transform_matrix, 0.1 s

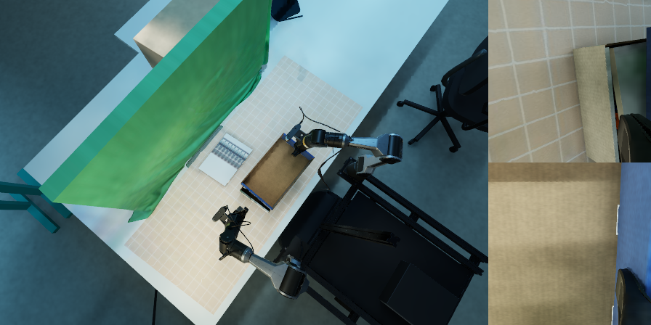R 313 -166 150, 21 -1 -98, -2 -100 1, 8. L 336 241 147, 20 -57 -79, -10 -82 57, 0. Camera 319 238 1218, 13 -16 -98, -78 -63 0
right matrix: 0.978 -0.019 0.207 0.313 -0.017 -1.000 -0.013 -0.166 0.208 0.009 -0.978 0.150; gripper: 0.008
left matrix: 0.975 -0.098 0.199 0.336 0.034 -0.819 -0.573 0.241 0.219 0.566 -0.795 0.147; gripper: 0.000

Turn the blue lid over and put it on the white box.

right matrix: 0.982 0.031 0.185 0.319 0.033 -0.999 -0.006 -0.138 0.185 0.012 -0.983 0.140; gripper: 0.000
left matrix: 0.975 -0.099 0.198 0.336 0.033 -0.819 -0.574 0.241 0.219 0.566 -0.795 0.147
